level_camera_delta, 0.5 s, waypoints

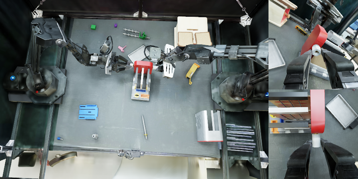R 105 933 362, -49 87 5, 10 0 99, 17. L -24 938 374, 99 -1 -12, -10 -57 -81, 18. Camera 1035, -1 97 26, 100 1 0

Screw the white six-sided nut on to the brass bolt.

R498499501500500501483 L500499501608499490482
